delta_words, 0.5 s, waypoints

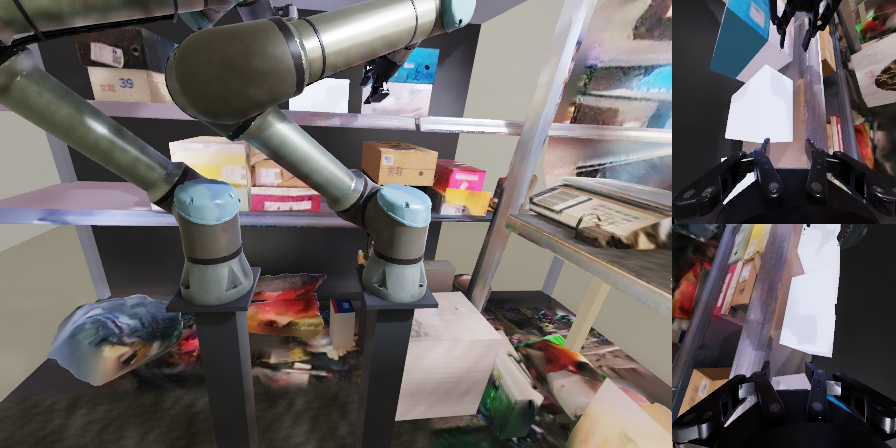R 91 -69 965, -32 53 79, -25 -85 47, 59. L -151 -103 928, 25 64 72, 8 73 -68, 59. Camera -2, 2 36 93, 100 -5 0

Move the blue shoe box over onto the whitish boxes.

R right 30 up 12 away 3 tipaway 1 ccw 7 tipright 4 close 11 L right 12 up 29 near 9 tipaway 0 close 11
